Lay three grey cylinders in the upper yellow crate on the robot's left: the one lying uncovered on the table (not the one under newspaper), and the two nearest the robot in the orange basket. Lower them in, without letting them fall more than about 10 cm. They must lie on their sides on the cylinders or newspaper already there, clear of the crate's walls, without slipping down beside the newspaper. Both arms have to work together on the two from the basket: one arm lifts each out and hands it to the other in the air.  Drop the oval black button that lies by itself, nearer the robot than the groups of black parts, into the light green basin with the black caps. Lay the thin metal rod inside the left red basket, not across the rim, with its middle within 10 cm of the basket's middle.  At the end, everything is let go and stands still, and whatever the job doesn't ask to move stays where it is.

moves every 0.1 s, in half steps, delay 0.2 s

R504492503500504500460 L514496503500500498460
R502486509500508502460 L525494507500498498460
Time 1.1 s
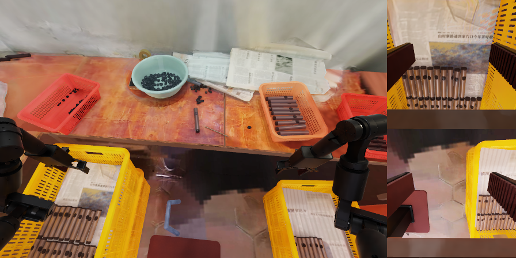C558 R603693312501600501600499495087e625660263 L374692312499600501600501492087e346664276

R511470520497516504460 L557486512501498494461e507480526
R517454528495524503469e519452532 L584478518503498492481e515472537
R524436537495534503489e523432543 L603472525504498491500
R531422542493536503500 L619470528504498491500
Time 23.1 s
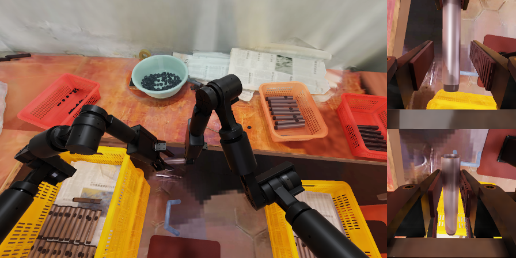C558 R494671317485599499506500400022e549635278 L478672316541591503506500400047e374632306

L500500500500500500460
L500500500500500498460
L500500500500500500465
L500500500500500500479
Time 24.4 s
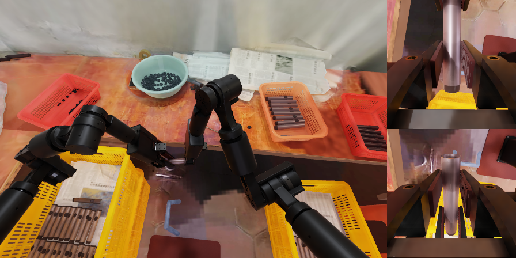C558 R494671317485599499507500400022e549635278 L478672316542591503506500400022e374632306

hold
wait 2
R514496501 L486500497
R528492501 L472500497
R562484507 L436500496
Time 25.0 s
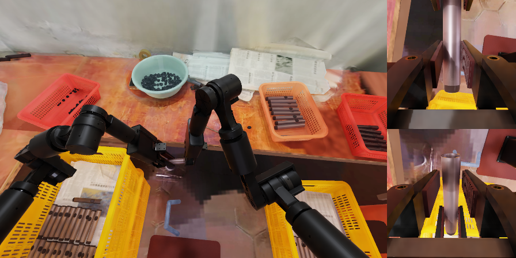C558 R494670317485599499507500400029e550635278 L478672316542591503506500400022e373632305

R589478512 L407500495
R611476525 L381506494
R624476533500504498500 L369508494
R631480540499506496500 L362516497500500502490e388526443
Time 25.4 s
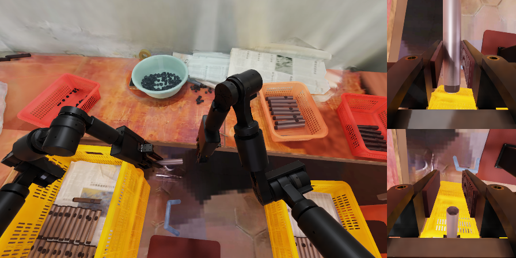C558 R511666319485599499509500400029e560636282 L460672314542591502505500400022e358635301

R632482547499504496500e595480534 L360522497500502502490e391528431
R629484548499504496500e599476528 L364528497498504500490
R632484547499504496500 L364530497
R630482546497506495500 L362530499498500502490
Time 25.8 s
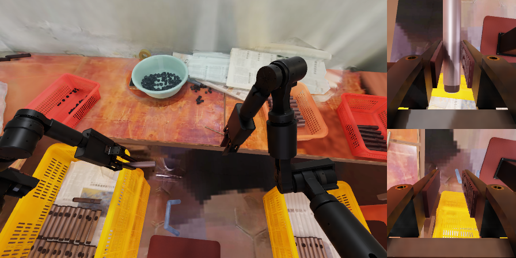C558 R534663327487599499507499400029e575634288 L436675314542591501502501400022e338639290

R629484548497506495500 L362530497497502504490
R631484549499506496500 L363532495497502504490e430508408
R630482546499504496500 L363532495498502502490e444512408
R630482546499504496500 L367538494498502500490
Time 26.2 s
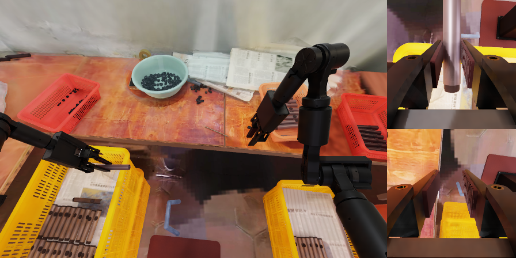C558 R561660336491600496505497400029e592627291 L408680313542591500498500400022e318640272

R628482546497506495500 L370546490498502502490
R630482544497506495500 L381564484498502502490
R630482544499506496500e558428494 L392580480496502501490
R628490544499506496500 L413600474
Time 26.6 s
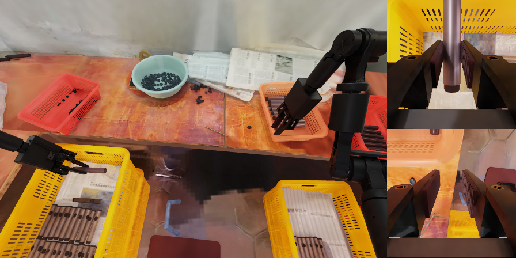C558 R587656346493600495503495400029e607616292 L381689312541591498493501400022e308642253

R626498544499506496500 L432612471
R596538530494506497500 L455620467e522554427
R562576516490504500500 L474622467e528556434
R530586503490502500500 L487602471
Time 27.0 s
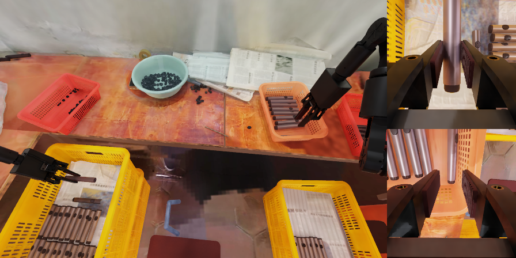C558 R613656355496600494500494400029e615603291 L364709308541591497492500400022e307648238

R507580495492502499500 L495582475
R499556496 L497556481
R501534496 L498534487
R500516498 L499516494
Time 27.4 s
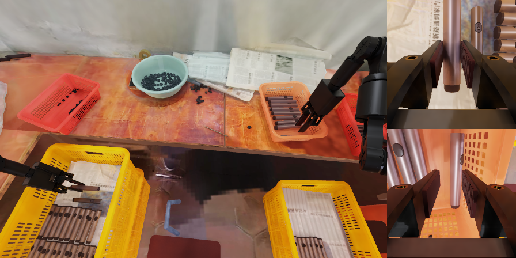C558 R619673355496599488499488401029e614604291 L361730303541591496493499400022e312656228

R500506500 L500504498
Re493494503
hold
hold
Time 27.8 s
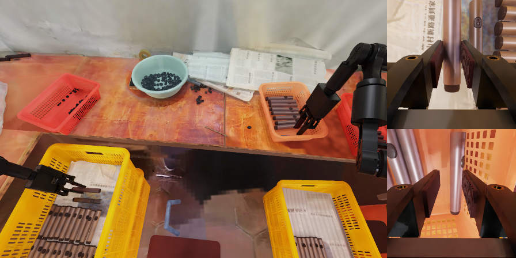C558 R619675356497599488499488401029e614606290 L361732302541591496493499400022e313657227

hold
R500512498500502502500 L500506500
R501522496 L500512500
R501526496 L500518500
R501526496 L500522500
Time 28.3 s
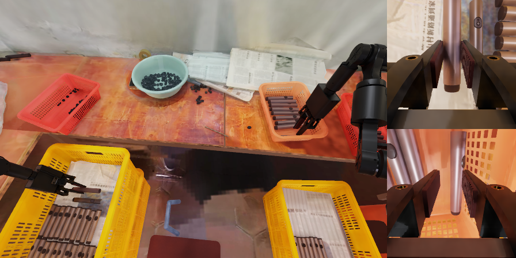C558 R619676355496599488499488401029e615607290 L361732302541591496493499400022e313657227

R498524498 L500524500
R498522498 L500524500
R499512504 L500518500
R500504512 L502512500
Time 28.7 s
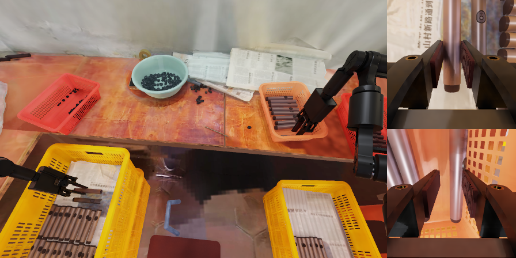C558 R619681355496599488498488401029e616611290 L361737302541591496493499400022e314659226

R499500516 L500506500
R499498514
R499494506
R498490498
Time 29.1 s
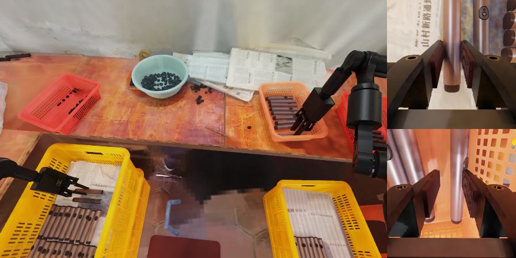C558 R619682358495599488498488401029e613608291 L361739302541591496493499400022e315659226

R501494496
Re496494501
hold
hold
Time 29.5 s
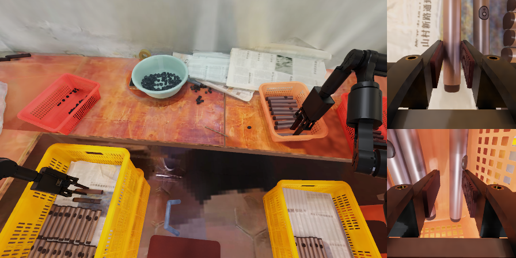C558 R619681357495599488499488401029e613607291 L361739302541591496493499400022e315659226

hold
R499500496498502500500 L500500500502498500517
R500500490 L500500500502498500517
R499508492e513528494 L500500500500500500515
R501520496 L500500500500500500505
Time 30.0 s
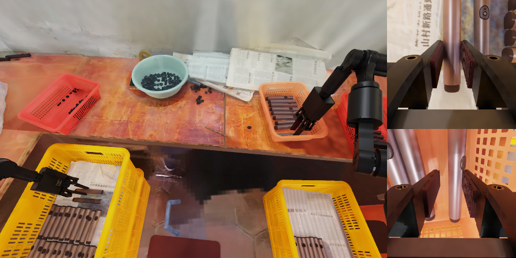C558 R619681357495599488498488401029e613607291 L361739302541591497493500400027e315659226

R500520498
R498518498
R498512498
R500504498
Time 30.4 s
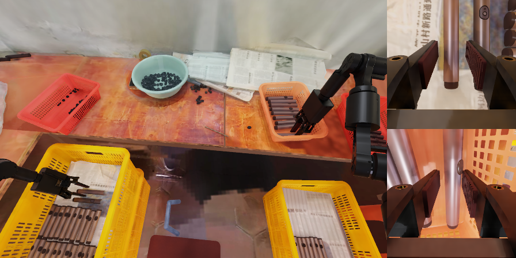C558 R619684356496599487498487401029e614611290 L361739302541591497494500400036e315659225

hold
hold
hold
R500500500500502500471
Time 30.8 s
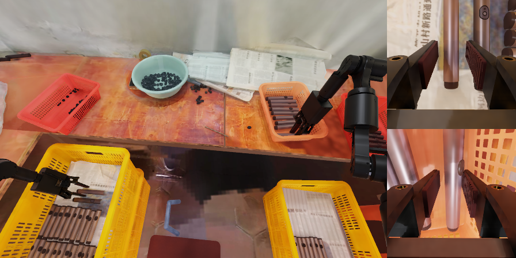C558 R619685356496599487498487401029e615612290 L361739302541591497494500400036e315659225

R498500500500502500471
R500500500500500500479
R500500502500500500479
R500500502500500500479
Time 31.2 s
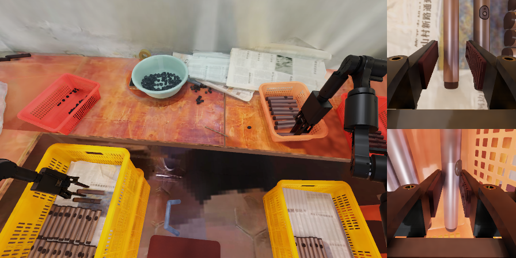C558 R619685355496599487497487401021e615612290 L361739302541591497494500400036e315659225

hold
hold
hold
hold
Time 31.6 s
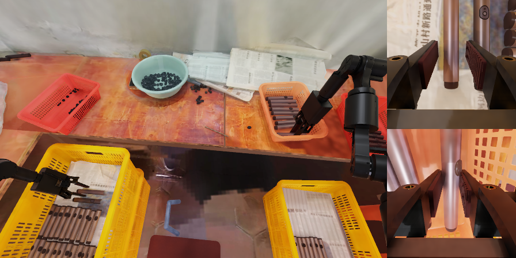C558 R619685355496599487497487401021e615612290 L361739302541591497494500400036e315659225

R500486500502500500490 L500490500500500500513
R500472500 L498478502500500500513
R500440500506500501490 L495450503500500500509
R500410500510500502490e521486494 L495426505
R502386502512500502490 L501404514
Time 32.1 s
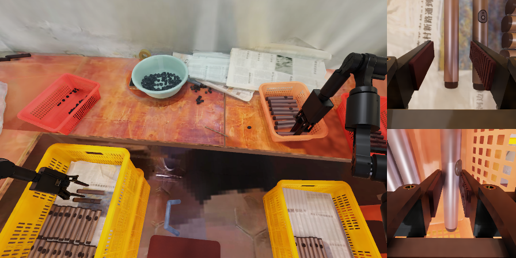C558 R619679355495599489497489401021e616610290 L361734302542591497494499400048e313658227

R502370502513500504490 L510390522
R465384492513500504490 L519386530502500500500
R432408481512500502490 L524386533502498500500
R400462471506494501490 L543392534
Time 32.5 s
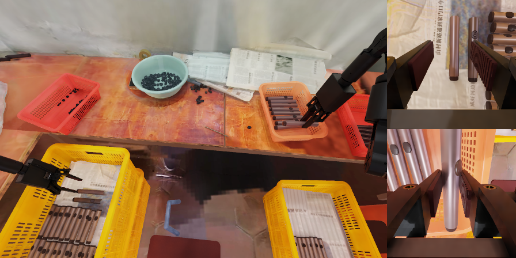C558 R617657355493600497496497400021e618606289 L362716305541591497495499400048e310653232

R380508466502494500490 L557398531502498500500e504480576
R373524462 L577414524e514488578
R373528460500494502490 L594426519502500498500
R371526460500492502490 L605440513502498498500
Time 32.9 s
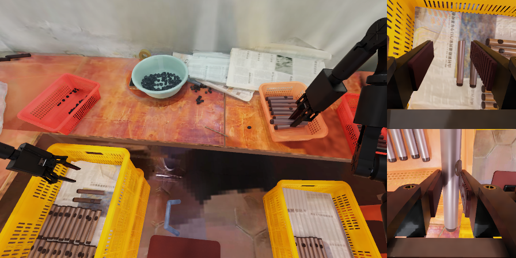C558 R596651349493600501497500400021e613612290 L372695311541591498499498400048e309647247

R371526460500494500490 L612450510
R371526460500494500490 L615460507504500499500
R371526460500494500490 L615466505
R369524460500494502490 L617468503502500500500
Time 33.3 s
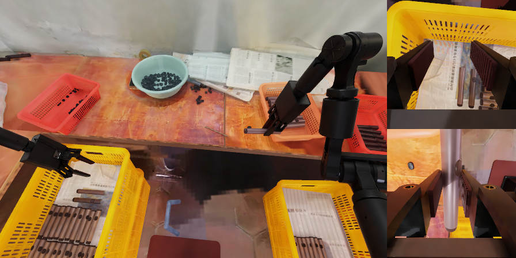C558 R570656341492600500499500400021e599623291 L394683313542591499502498400048e314644263

R371524460500494502490 L617466503
R371524460500494500490 L620466502502500498500e588500587
R371524458500494500490 L619466504e597500581
R369526458500494500490 L621468504502500498500
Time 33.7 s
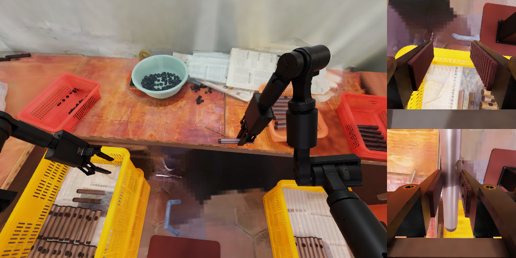C558 R544661333491600500502500400021e583629290 L417677314541591501505499400048e327642280

R369524458e424506480 L620470502
R371522460500494502490e427500478 L608480501502500500500
R373522460500492502490 L597486504
R375518463 L587496504
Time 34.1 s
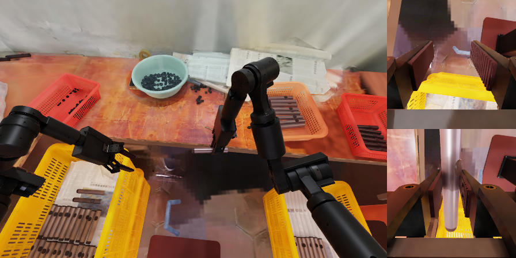C558 R514667324491600500505500400021e564631285 L444671314542591502507500400048e348641295

R376514465 L585500503e577504522
R397510473 L575504502e568506515
R418506479 L567506500
R446502486 L545506500
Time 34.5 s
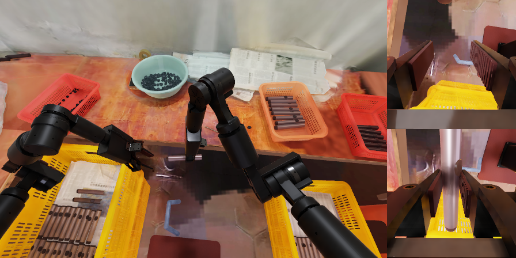C558 R492670319490600500506500400021e551629281 L459670315541591503506500400048e362639301

R469500492 L526504503
R484500497 L512502500
R494500499
hold
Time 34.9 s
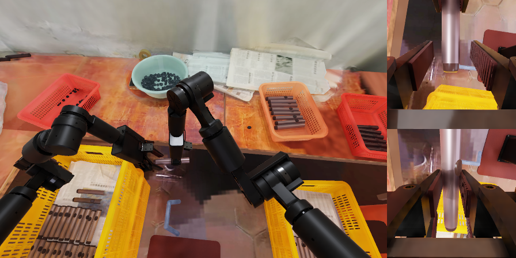C558 R482671316490600499507500400021e544625278 L467671315541591503506500400048e369639302

hold
hold
L500500500500500500460
L500500500500500500460
L500500500500500500464
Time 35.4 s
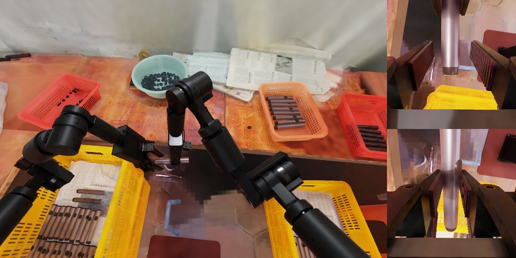C558 R482671316490600499507500400021e543625278 L467671315541591503506500400042e370639302

L500500498500500500479
L500500500500500500480
L500500500500500500480
hold
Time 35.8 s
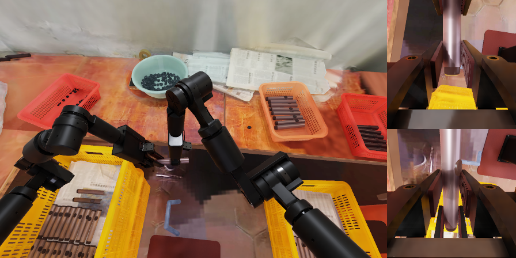C558 R482671316490600499507500400021e543625278 L467671316541591503506500400021e370639302

hold
hold
hold
R500500500500500500514
R500500500500500500508
R500500500500500500507
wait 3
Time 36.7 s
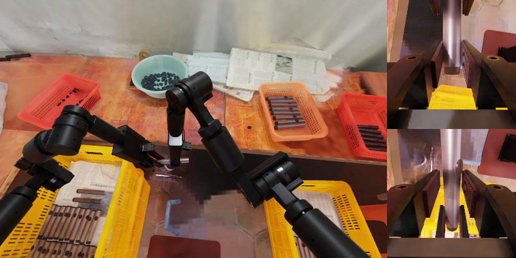C558 R482671316490600500506500400028e544625278 L467671316541591503506500400021e368639302

R506498501 L484500499
R512496500 L468500498
R526494503 L430502495
R538490505 L398502493
R555488510 L372506499
R567486514 L360510501
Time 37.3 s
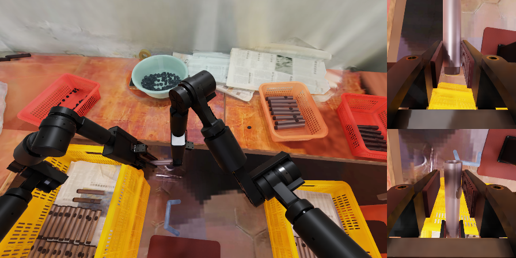C558 R485670316490600500507500400029e545626279 L458671314542591503506500400021e361641300

R573486526500506500500 L356520508498500500490e393524431
R579488537502512500500e558506525 L355526512498504500490e400524423
R575492546502518502500e558504525 L357532514498502502490
R573494554502522502500 L356534518498502502490
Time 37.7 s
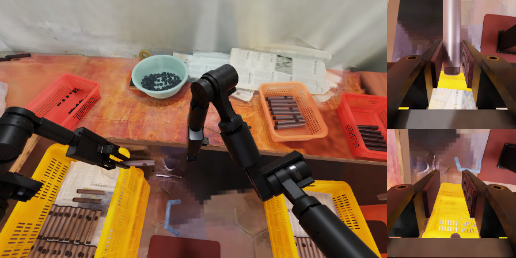C558 R498667320491600500504501400029e554628283 L430674315542591502502501400021e339645288

R568498559500522502500 L359534517498502502490
R568500561499522504500 L359534517498500502490
R566500561501522504500 L361538515498502502490
R566500563502522502500 L361540513498502502490
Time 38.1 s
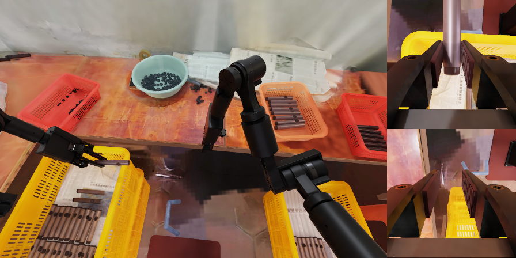C558 R515666333489599502488501401029e565628287 L397681319542591499497501400021e321646271

R564504563500522502500 L371558507498502502490e475516438
R564506563500524502500 L378576502498502502490e484524442
R556512561501526504500 L404600491
R548518560501526504500 L422618482
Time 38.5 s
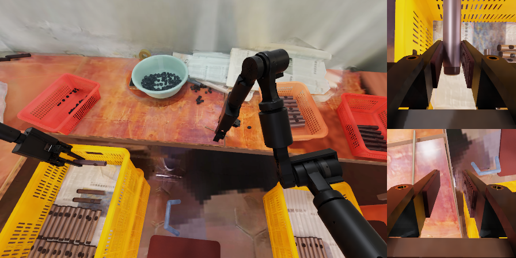C558 R526666344487599505474501403029e572627289 L373691322541591498493501400021e314648259

R536526549500520502500 L448626472
R523530541500514502500 L465630467
R511530530500510502500 L481612468
R502528521500508500500 L491592474
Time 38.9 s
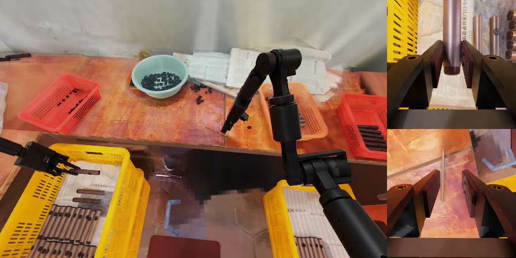C558 R535670356486599508459501409029e576626291 L358715318541591498493501400021e313654246

R498518512500506500500 L495562481
R499512508 L498538487
R499506504 L499516494
L500504498
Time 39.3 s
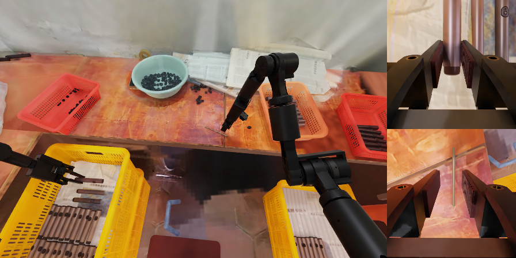C558 R536675360486599509453501412029e577626290 L356732314541591497494500400021e316660238

hold
hold
R498510498500500500487 L500506500
R496520497500500500487 L500512500
R492534497500498500492 L500518500
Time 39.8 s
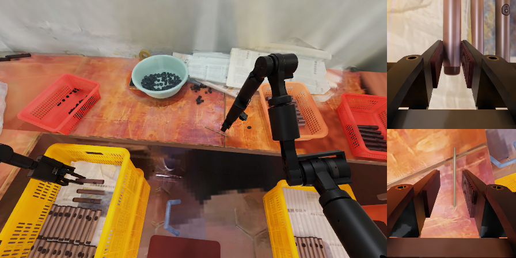C558 R536676360486599508453501412026e577627290 L356733314541591497494500400021e316660237

R491542496 L500520500
R494536497 L500522500
R496528497 L500524500
R496524499 L500518500
